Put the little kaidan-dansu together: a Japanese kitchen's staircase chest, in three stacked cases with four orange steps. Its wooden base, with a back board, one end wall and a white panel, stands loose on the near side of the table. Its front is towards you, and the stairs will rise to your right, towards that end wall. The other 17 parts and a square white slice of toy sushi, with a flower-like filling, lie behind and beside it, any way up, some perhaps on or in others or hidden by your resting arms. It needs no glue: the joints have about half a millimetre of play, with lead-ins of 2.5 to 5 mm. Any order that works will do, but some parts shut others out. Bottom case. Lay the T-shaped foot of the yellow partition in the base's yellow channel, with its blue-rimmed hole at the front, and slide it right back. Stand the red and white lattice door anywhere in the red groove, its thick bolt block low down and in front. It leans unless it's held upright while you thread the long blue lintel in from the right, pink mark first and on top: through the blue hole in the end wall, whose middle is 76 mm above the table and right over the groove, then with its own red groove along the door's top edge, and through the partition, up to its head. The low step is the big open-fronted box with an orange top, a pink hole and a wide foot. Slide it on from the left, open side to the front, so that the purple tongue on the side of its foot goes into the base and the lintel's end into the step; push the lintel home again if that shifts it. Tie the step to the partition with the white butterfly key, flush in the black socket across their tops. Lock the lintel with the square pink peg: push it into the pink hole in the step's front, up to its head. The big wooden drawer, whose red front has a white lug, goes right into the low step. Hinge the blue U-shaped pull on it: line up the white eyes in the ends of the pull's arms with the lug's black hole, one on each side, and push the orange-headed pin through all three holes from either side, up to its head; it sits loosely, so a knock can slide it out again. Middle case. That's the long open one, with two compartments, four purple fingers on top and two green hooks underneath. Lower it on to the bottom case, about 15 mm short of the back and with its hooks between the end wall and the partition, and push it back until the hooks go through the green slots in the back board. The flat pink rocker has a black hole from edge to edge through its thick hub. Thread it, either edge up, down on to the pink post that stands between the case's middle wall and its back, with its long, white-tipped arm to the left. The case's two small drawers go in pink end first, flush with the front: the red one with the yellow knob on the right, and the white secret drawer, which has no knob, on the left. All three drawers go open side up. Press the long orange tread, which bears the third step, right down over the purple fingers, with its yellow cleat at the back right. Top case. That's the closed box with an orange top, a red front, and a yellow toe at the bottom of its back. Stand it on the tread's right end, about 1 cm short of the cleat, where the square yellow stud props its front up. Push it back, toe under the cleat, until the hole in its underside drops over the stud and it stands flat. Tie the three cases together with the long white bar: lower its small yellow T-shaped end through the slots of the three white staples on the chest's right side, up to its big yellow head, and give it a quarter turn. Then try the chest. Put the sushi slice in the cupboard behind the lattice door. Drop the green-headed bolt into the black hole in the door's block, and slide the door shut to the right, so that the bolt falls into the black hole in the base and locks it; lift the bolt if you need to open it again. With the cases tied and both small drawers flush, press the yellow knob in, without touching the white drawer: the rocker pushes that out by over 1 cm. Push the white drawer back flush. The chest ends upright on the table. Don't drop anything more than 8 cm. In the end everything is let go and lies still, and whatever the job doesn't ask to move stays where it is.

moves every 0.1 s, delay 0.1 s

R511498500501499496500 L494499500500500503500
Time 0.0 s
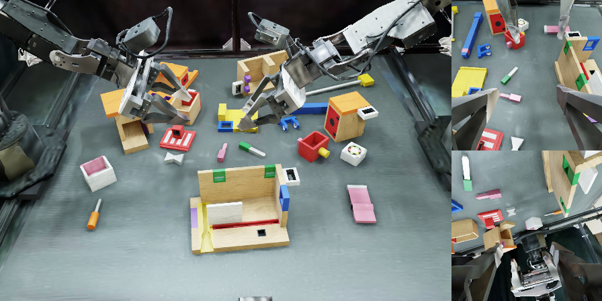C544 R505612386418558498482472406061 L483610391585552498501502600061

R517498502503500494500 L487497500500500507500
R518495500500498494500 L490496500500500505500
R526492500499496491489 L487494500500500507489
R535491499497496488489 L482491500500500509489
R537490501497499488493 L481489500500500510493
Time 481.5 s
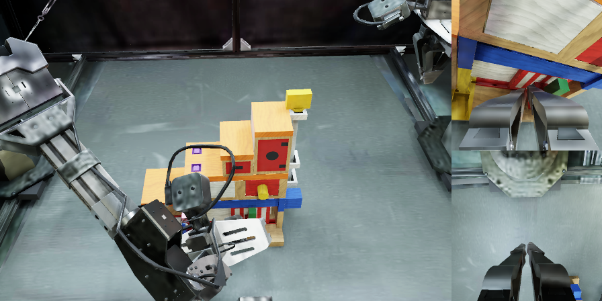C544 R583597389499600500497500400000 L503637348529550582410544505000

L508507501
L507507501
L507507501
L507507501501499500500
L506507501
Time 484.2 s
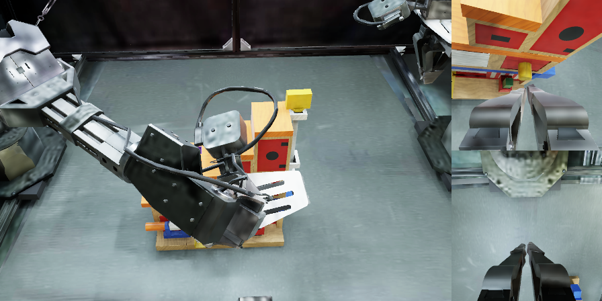C544 R583597389499600500497500400000 L513616341528570566407536502000

hold
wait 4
L500501502
L501502504499499499500
L502503504
L503503506
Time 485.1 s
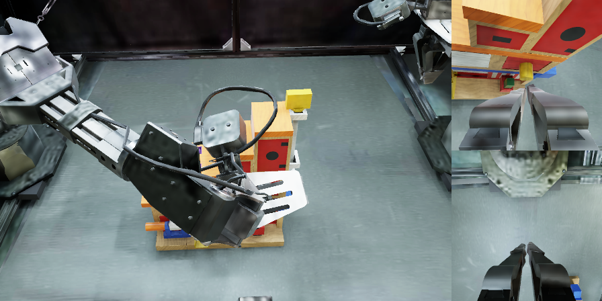C544 R583597389499600500497500400000 L512616341528570565407535503000

L502502506
L501501507
L501501507
L501501506
L500501506
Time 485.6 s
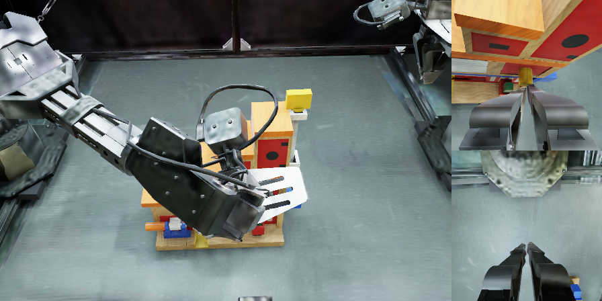C544 R583597389499600500497500400000 L513617343529570565407536503000

L501500507
L501500508
L501500509
L501500507
L501500505
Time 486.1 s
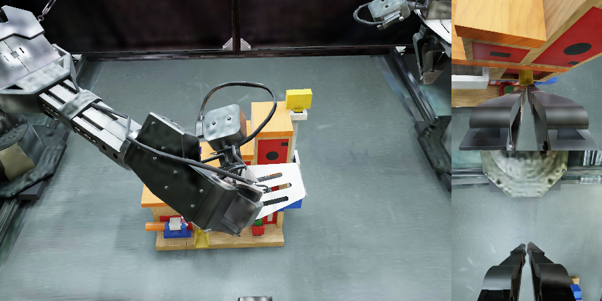C544 R583597389499600500497500400000 L512617345529571565407536503000

L501501504
L501501503
L501501503
L501501503
L501500503
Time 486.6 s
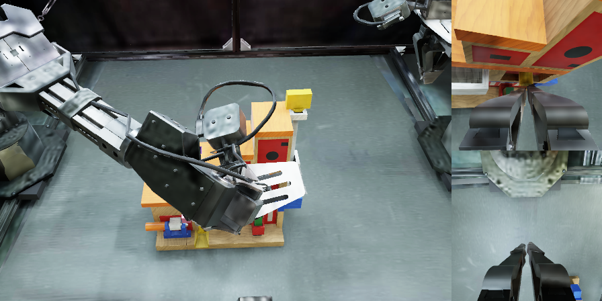C544 R583597389499600500497500400000 L512617345529571565407536502000

L501500503
L501501503
L501500503
L501500503
L501500502
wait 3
L500500500
hold
hold
L500501499
L500501498
L500501498
L501502498
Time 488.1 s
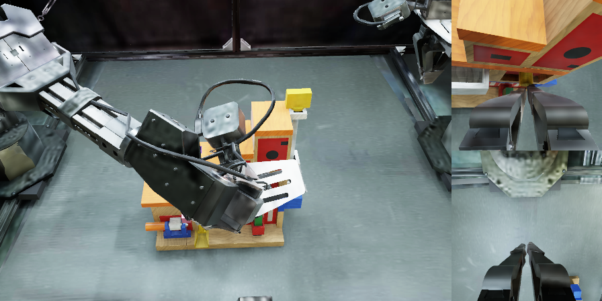C544 R583597389499600500497500400000 L512616345529571565407536501000

L501502498
L500503498
L500503498
L500502498
L500502498
L500501498
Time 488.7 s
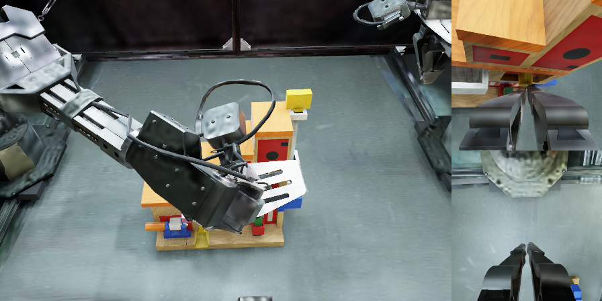C544 R583597389499600500497500400000 L513617345528570565407536501000

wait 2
L500502496
L499503493500502500500
L498500484
L496497476
L489494472500503507500
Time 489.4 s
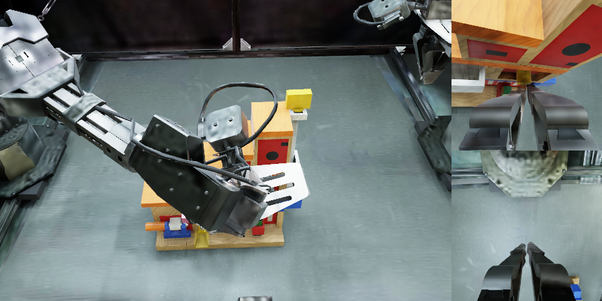C544 R583597389499600500497500400000 L513617345528570565407537501000

L482493468500505513500
L474494474500506518500
L471496480499506519500
L478497486499504513500
L482500492499504512518
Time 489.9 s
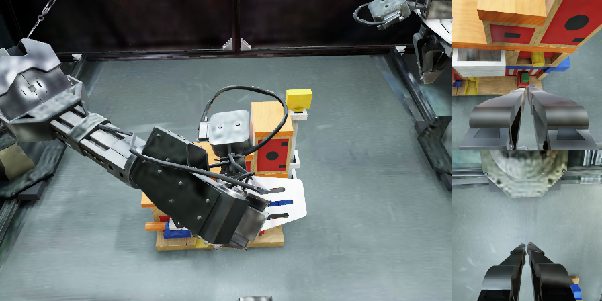C544 R583597389499600500497500400000 L507615338516574565402518504000

L482502495500505513518
L482503496499504513514
L487502496499503509500
L492502499500502505500
L494503502500502503500
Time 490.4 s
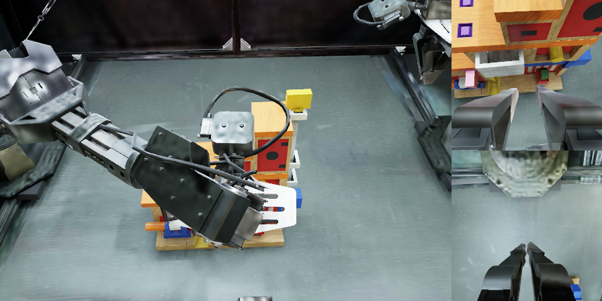C544 R583597389499600500497500400000 L502616338507576565400503507018

L495503504
L496499503
L497496503
L497494501
L496493498
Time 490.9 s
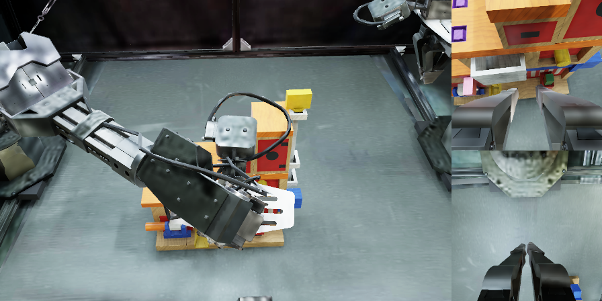C544 R583597389499600500497500400000 L502619341505575565400499509018

L496493497
L496492495
L496493495
L496492495
L497494495
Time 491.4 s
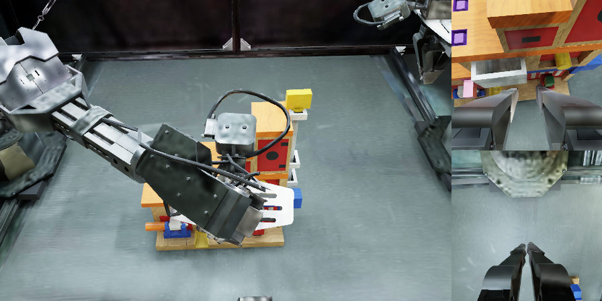C544 R583597389499600500497500400000 L502619342505576565400500508018

L497497495
L498499496
L498499496
L499500498
hold
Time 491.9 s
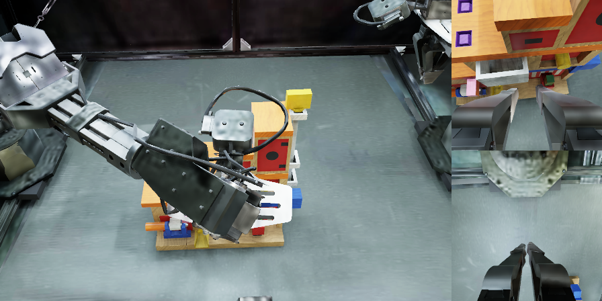C544 R583597389499600500497500400000 L501618341506576564400500509018

hold
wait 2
L500502501
L500504502
L501503504
L501503507
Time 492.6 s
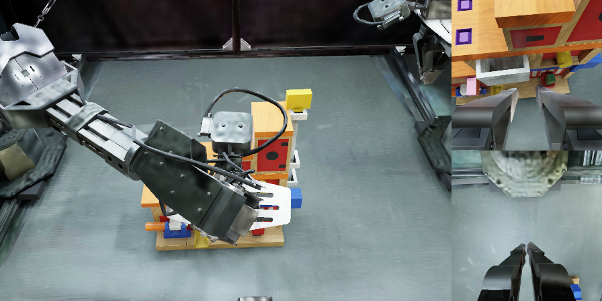C544 R583597389499600500497500400000 L501618341506576564400500509018

L501502509
L501500511
L502500510
L503500512
L503501513
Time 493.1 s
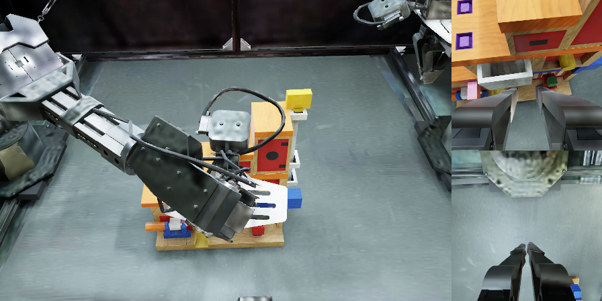C544 R583597389499600500497500400000 L500619342507576564401501511018

L503500512
L503500513
L503501515
L503501513
L503501513
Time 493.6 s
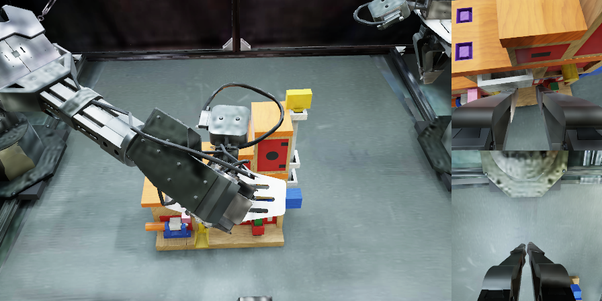C544 R583597389499600500497500400000 L500619345507577564401500511018

L503501513
L502500511
L503500509
L503500508
L502500507
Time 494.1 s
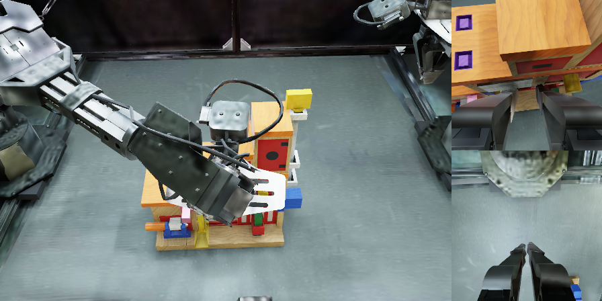C544 R583597389499600500497500400000 L500619347507577564401501511018

L503500507
L503500506
L503501506
L502501504
L502501504
L502501504
L500500500
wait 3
R499500499 L500500498500501500500
R500501497500499500500 L499502494
R500500499500499500540 L498497484499504502500
R500499500500500501540 L497491474499506502500
R500500500500500500540 L485486472497512505500
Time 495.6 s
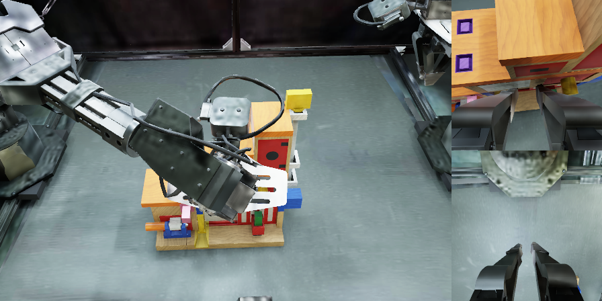C544 R583597388499600500497500400019 L501617347507577564400501510018

R500500499500500500521 L473482472495518507500
R500500500500500500508 L472482476495517506500
L467483487494517505532
L463487498493517506532
L468490499494515505519
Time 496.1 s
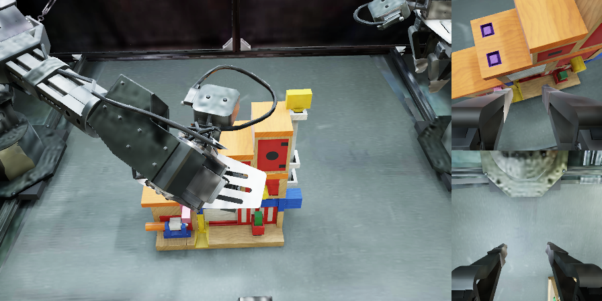C544 R583597388499600500497500400050 L493610343512581557404494527038

L466493501494516506500
L461497503495518507500
L466497501495516506500
L465498503495517507500
L462500506495519508500
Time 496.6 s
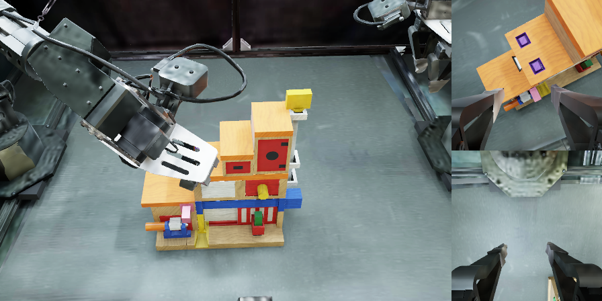C544 R583597388499600500497500400050 L480606348516586548412490546049

L467500504495517506500
L466501507495517506500
L464502510494518507500
L469503508495516507500
L469503511495516507500
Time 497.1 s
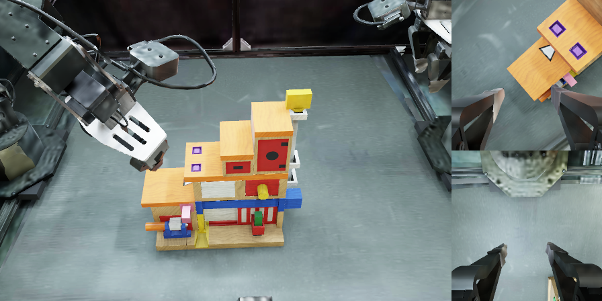C544 R583597388499600500497500400050 L467603355518591537426488566049

L467504515495517508500
L472504513496515507500
L472504515495515507500
L469505517495517508500
L473505514495514507500
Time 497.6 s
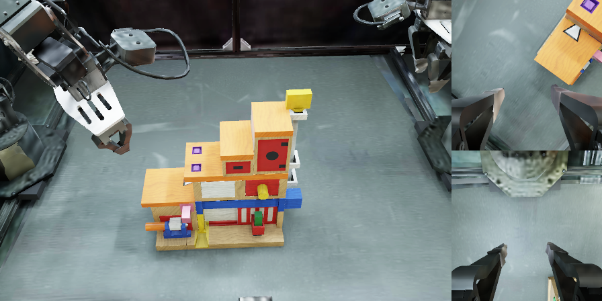C544 R583597388499600500497500400050 L455602363518595527443488581049

L474505516496515507500
L472505518495517508500
L476505516496514507500
L476505518495514507500
L474504520495517509500
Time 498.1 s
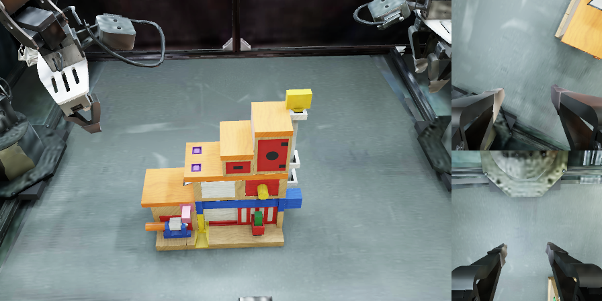C544 R583597388499600500497500400050 L444600373515598516461491592049

L478504518496514508500
L478503518495514508500
L478503517495515508500
L480502516496514508500
L487504508497509507500
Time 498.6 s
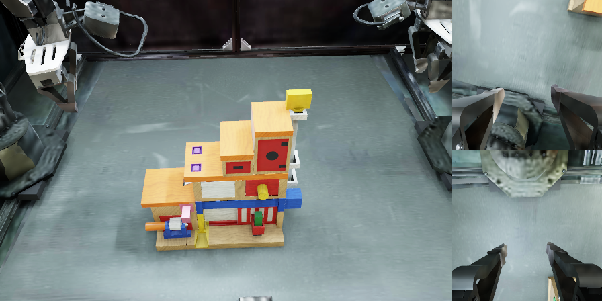C544 R583597388499600500497500400050 L435598383511599508481494598049

L489505503497508506500
L489504502497508506500
L489504503497509506500
L491504502497508506500
L492505500497507505500
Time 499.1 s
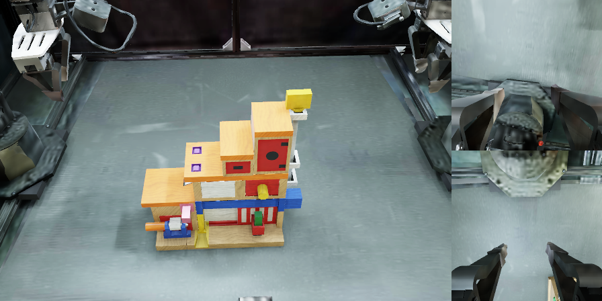C544 R583597388499600500497500400050 L430596389507600504491496600049

L493505499498506505500
L495505498498506505500
L495505498498506505500
L496505499497506505500
L498506497498505504500
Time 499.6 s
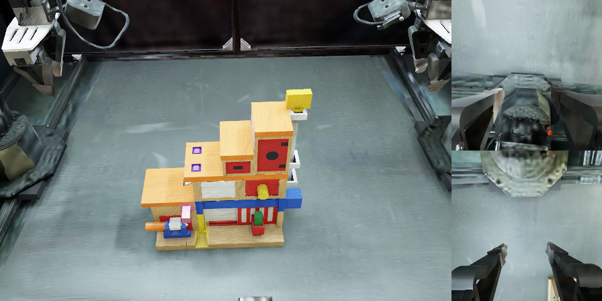C544 R583597388499600500497500400050 L426595391504600502497498600049

L500507496498503504500
L501507494498503503500
L502507494498503503500
L502507494499503504500
L502507494499503504500
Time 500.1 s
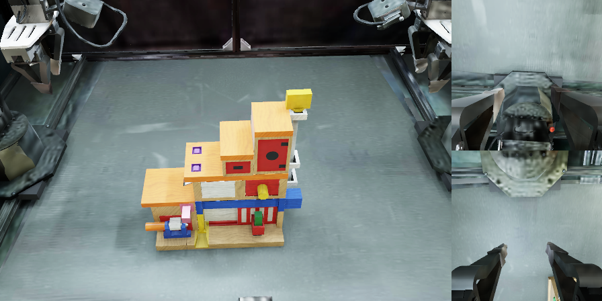C544 R583597388499600500497500400050 L425595392503600501498499600049

L502506494499503503500
L501504496
L501502497
hold
hold
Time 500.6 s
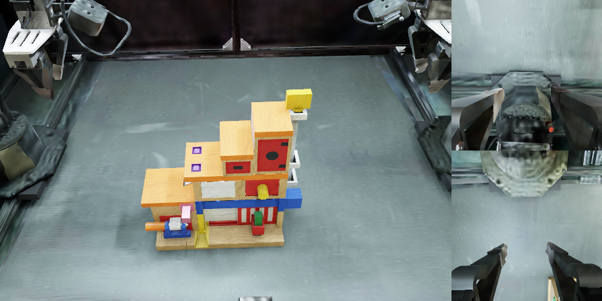C544 R583597388499600500497500400050 L425597391500600500501500600049

hold
hold
hold
hold
hold
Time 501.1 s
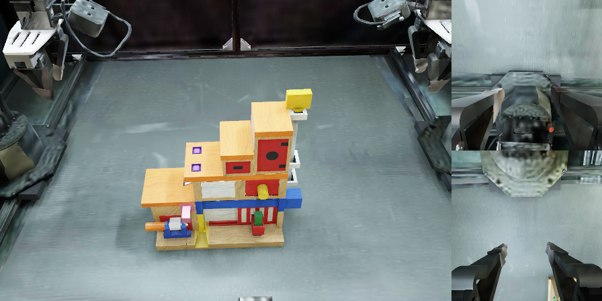C544 R583597388499600500497500400050 L425597391500600500501500600049

hold
hold
hold
hold
hold
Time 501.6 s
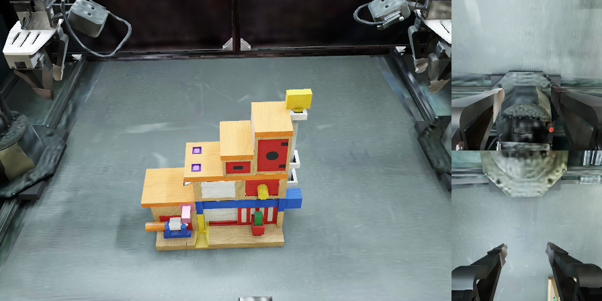C544 R583597388499600500497500400050 L425597391500600500501500600049

hold
hold
hold
hold
hold
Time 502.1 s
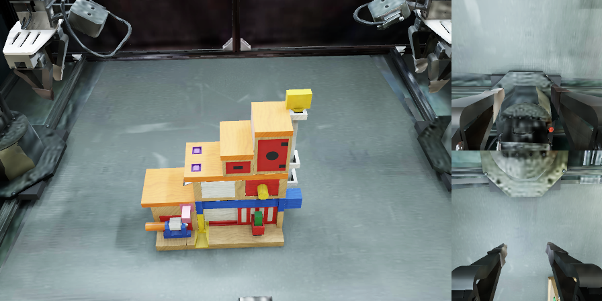C544 R583597388499600500497500400050 L425597391500600500501500600049

done
